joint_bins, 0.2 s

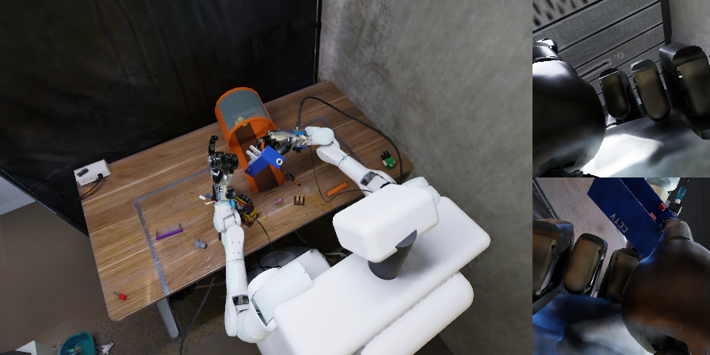R joints -31 -23 -18 -67 20 56 54, 482 -10 322, -49 87 -6, -77 -46 -45, 38, tips 33 -133 245, 35 -184 245, 32 -137 143, 51 -142 133, 63 -143 118. L joints 57 20 21 -103 -90 -17 -44, 473 157 481, -25 -13 96, 84 -52 15, 65, tips -49 129 237, -50 206 237, -17 148 143, 1 156 132, 19 160 122. Camera -127 333 1249, 48 -28 -83, -50 -86 0

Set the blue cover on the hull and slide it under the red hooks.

128 128 128 128 128 128 128 0 128 128 128 128 128 128 128 128 128 128 128 128 128 128 128 108 131 128 147 146 121 102 187 128 128 128 128 128 128 128 128 128 128 128 128 128 128 128
